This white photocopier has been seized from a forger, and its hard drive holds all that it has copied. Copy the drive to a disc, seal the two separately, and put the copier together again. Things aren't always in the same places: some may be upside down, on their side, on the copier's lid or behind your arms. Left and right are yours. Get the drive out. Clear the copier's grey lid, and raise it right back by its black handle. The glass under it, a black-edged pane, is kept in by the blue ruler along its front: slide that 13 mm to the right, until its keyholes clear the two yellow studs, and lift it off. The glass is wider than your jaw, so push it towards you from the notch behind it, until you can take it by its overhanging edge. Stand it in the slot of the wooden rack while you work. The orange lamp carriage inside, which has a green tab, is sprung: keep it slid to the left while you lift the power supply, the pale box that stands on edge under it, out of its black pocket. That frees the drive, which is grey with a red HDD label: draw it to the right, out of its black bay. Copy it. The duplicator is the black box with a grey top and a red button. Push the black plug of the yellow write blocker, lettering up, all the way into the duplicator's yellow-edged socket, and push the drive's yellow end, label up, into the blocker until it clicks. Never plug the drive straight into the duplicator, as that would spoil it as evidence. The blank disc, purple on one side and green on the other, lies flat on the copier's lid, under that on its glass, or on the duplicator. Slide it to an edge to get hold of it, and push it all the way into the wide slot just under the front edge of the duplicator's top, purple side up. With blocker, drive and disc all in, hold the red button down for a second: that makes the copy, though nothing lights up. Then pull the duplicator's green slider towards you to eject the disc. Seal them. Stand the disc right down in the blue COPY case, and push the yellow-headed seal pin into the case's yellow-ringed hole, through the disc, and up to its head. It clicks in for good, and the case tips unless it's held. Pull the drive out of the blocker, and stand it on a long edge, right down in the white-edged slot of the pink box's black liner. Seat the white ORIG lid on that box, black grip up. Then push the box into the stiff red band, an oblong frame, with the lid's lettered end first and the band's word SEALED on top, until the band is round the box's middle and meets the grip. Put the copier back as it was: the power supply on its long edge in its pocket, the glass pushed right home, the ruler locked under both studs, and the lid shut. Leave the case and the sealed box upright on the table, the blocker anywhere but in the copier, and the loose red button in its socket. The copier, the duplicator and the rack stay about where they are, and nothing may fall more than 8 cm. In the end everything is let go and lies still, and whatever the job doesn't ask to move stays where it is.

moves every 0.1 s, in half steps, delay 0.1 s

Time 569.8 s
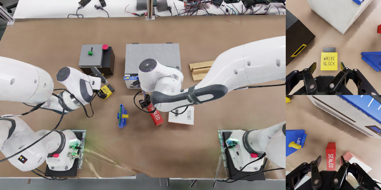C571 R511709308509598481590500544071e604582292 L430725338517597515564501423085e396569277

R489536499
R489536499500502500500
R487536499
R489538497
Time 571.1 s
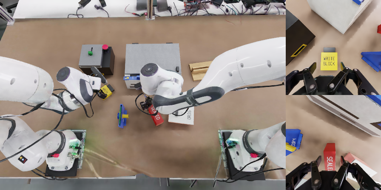C571 R512716307509598482590500543071e602584293 L430725338517597515564501423085e396569277

R488506503
R491500505
R497496503
R501496502
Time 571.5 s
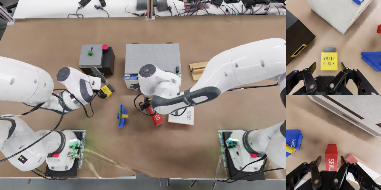C571 R510717307509598481590500543071e601586294 L430725338517597515564501423085e396569277

R504496499
R506496498
R506496498
R506496498
R506496498
R504496499
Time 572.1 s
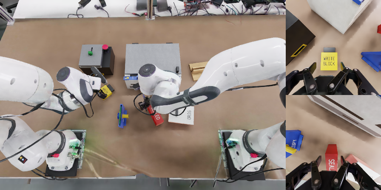C571 R510717307509598481590500543071e600586295 L430725338517597515564501423085e396569277

R504496499
R502496499
R502496499
R502496499
R502496499
R502496499
R502496499
R502496499500500500460
R502496499500500500460
R502498499500500500460
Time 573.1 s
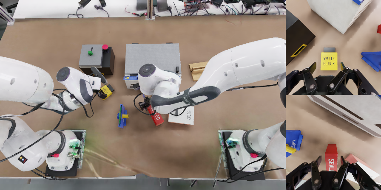C571 R510717307509598481590500543062e601586295 L430725338517597515564501423085e396569277

R502500499500500500460
R502500499500500500460
R502500499500500500460
R502500499500500500460
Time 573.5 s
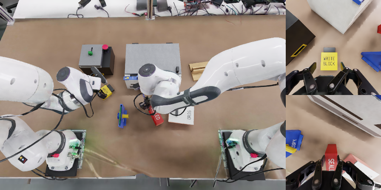C571 R510717307509598481590500543044e601586294 L430725338517597515564501423085e396569277

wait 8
R501478498
R501454496
R502428487499502498490
R500408479499504498490
R500416477498506501490
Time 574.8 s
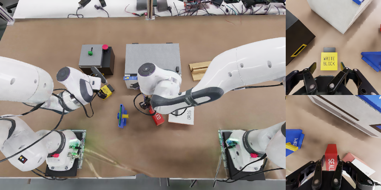C571 R511712307511598483590498544044e602583292 L430725338517597515564501423085e396569277

R501414473498508501490
R504414470498510499490
R506428471496510499490
R517422470498512499490 L510480497501502498500
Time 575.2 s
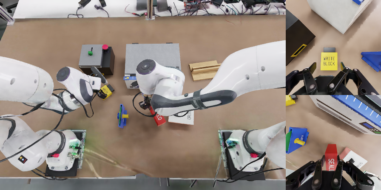C571 R511699304512598485590496543044e607578286 L430725338517597515564501423085e396569276

R525416472498514499490 L521460494503506495500
R541422476498514499490 L535438486504510491500
R548430480498514501490 L545418475504514486500
R550444486498512501490 L542412465504514484500
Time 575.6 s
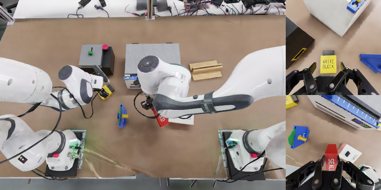C571 R515688301514598485592493539044e612574279 L434722339518597516562501421085e394568274

R557458490498512501490 L549414455504516484500
R562466493499512502490 L556420449506516486500
R567472495497514503490 L563428445506516486500
R551478496497510503490 L547446453504514491500
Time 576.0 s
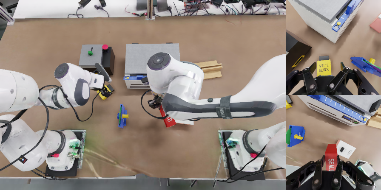C571 R525683300515598486594491533044e619570271 L443712337526595517556499417085e387566265

R559480502497508505490 L553456452504514491500
R566484504497508505490 L560462454504514491500
R577484507495510505490 L573462450503516489500
R562484507496508507490 L565466457503512489500
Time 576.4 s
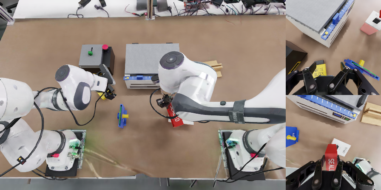C571 R535681300516598487595488528044e625567264 L452707332531594517550499413085e385565260

R566486506496508507490 L572468461502512487500
R568488506498508509490 L578470461502512487500
R576490505498510509490 L590472460504516484500
R559490504496506509490 L574478468505514488500
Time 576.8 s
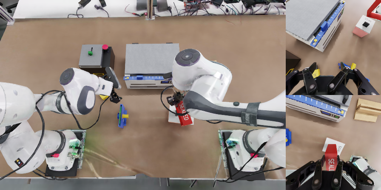C571 R547681302516598486597487522044e631566256 L462703326536592516545498411085e385565259

R562488505497508511490 L577488470505516488475
R564490505497510511490 L579498471506516490475
R572490504497512511490 L591504468506518490476
R555490503499508511490 L576508476504514493492
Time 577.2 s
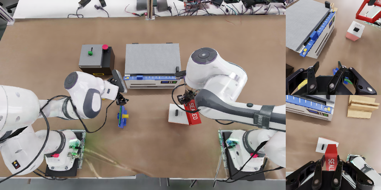C571 R559682303516598485598487516044e637566248 L473701321543589515538497408064e387565260

R552490500498508513490 L581514477504516493500
R549490498498510515490 L583516476504516491500
R556490499498512515490 L594518471506518490500
R542490501498510515490 L578514476504516493500
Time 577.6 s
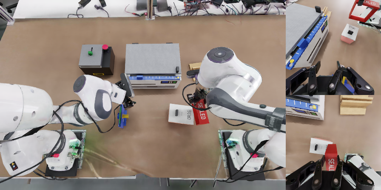C571 R570683303514598484599487510044e642567241 L484702317547587512531496405060e394566263

R535496498498510515490 L580520475504516493500
R530502496498512515490 L582526473504518491500
R532510495498512515490 L591528468505520488500
R521506500499510517490 L577524472504516491500
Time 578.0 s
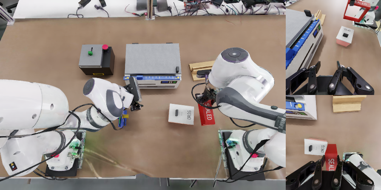C571 R579685303512598483599488503044e647569235 L495705313552585509523497403060e402569267

R511518501499510517490 L581532471503518489500
R501528504499510517490 L583538470503520489500
R497538505497512518490 L591542468504522486500
R493528504496508516490 L574532477503516489500
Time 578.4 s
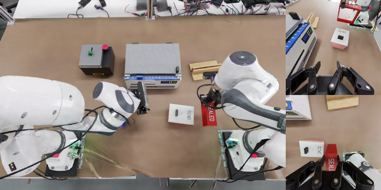C571 R584690302509598482599491497044e648570232 L505709309556583505514497401060e411572271

R486536508496508516490e483494513 L573540479502518487500
R478544510496508516490e473488530 L575546479504518486500
R472548512496508516490 L571546480504520484500
R470554511496506514490 L569554480506520484500
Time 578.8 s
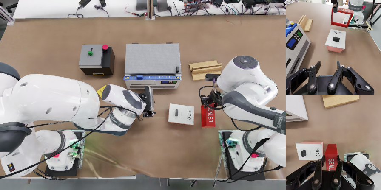C571 R586696302504598482599494491044e648570233 L515716306561580500505496400060e419577274

R465554510493504512490 L563556482504518486500
R463548510493502510490 L556550484506516486500
R464540512493502510490 L549544488505514488500
R464532512493502510490 L541534490505512488500
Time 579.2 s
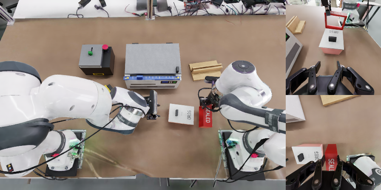C571 R586704302502598482599496488044e645568237 L522724303564576495496497400060e426583276

R466526512494502510490 L536526494505510488500
R468520511494500510490 L530520496505508488500
R468514511496500509490 L526512497506506490500
R470510511496500509490 L524508495506504492500
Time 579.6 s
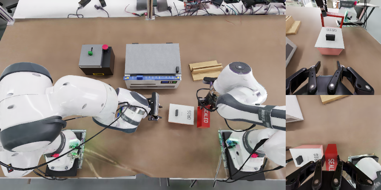C571 R585707302501598481599497486044e642567242 L525730302566574491490497401060e431587278

R470506511496498507490 L524506495506504492500e519510478
R471504508496498507490 L523508493506504490500e520512476
R472502510496498507490 L523510493506504490500
R472502510496498509490 L521508492504504493500
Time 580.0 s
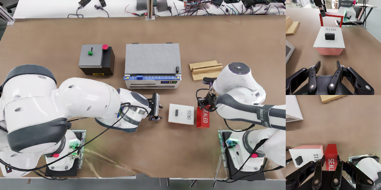C571 R585708302500598481599497486044e641567243 L526732302568573490488498401060e433589277

R472502510496498509490 L518502497504502493500
R474502510496500507490 L517496501504502493500
R479500508 L515492502504502493500
R485500506 L515492500505502495500
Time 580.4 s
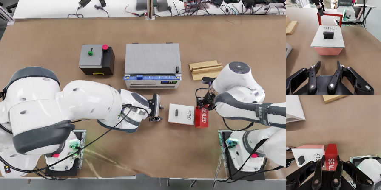C571 R583708303498598480599500486044e640566244 L527734301568573490487498401060e434590276

R490500503 L515492500505502495500
L512494499505500495500
L508496498
R504496499
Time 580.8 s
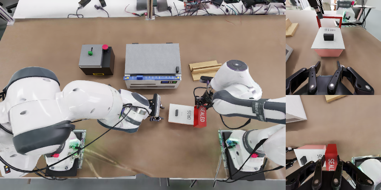C571 R581709304497598478599500486044e639566247 L528733301569571490487500401060e434590276

R504496499
R504496499
R504496499
R504496499
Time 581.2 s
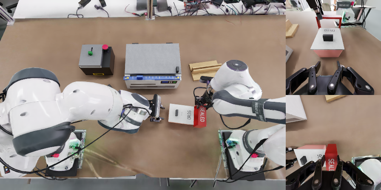C571 R581709304497598479599500486044e639566247 L529733301570571491487500401060e435590275

R504496499
R504496499
R504496499
R504496499
R504496499
R504496499
R503498497
R505498496
R505500496
R503500497
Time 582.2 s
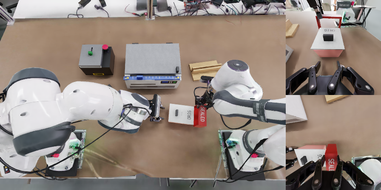C571 R581708304496598479599501486044e639566246 L529733301570571491487500401060e435590275

hold
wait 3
R496510495
R493518491
R493520490
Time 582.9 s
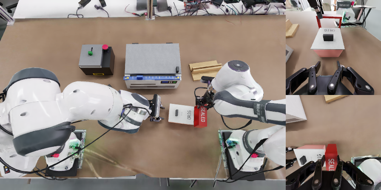C571 R582708303497598479599500486044e640566246 L529733301570571491487500401060e435590275

R492526494
R491528496
R491530498
R489534499
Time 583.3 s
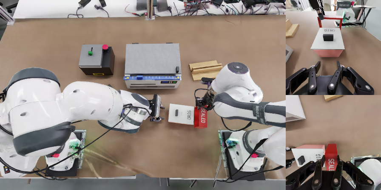C571 R582710302497598480599500486044e639566246 L529733301570571491487500401060e435590275

R487536499
R487538499
R485534500
R485528498
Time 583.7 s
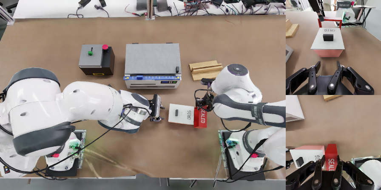C571 R583712302497598481599500486044e639566247 L529733301570571491487500401060e435590275

R485524498
R485520500
R485518500
R485518500
